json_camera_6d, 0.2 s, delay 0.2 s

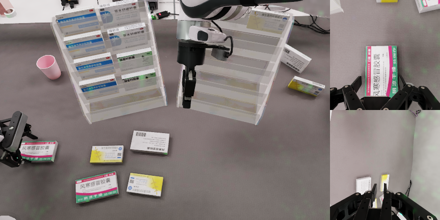R 63 -21 688, -6 95 32, -3 32 -95, 20. L -478 146 848, 29 48 83, 1 86 -51, 89. Camera 799, -4 -52 -86
{"right": {"position": [0.063, -0.021, 0.688], "rotation": [0.997, 0.070, -0.010, -0.032, 0.319, -0.947], "gripper": 0.020}, "left": {"position": [-0.478, 0.146, 0.848], "rotation": [0.955, -0.161, -0.248, 0.013, 0.862, -0.507], "gripper": 0.089}}

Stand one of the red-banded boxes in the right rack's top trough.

{"right": {"position": [0.063, -0.021, 0.688], "rotation": [0.998, 0.069, -0.011, -0.032, 0.318, -0.948], "gripper": 0.021}, "left": {"position": [-0.477, 0.149, 0.846], "rotation": [0.955, -0.161, -0.251, 0.010, 0.859, -0.512], "gripper": 0.088}}
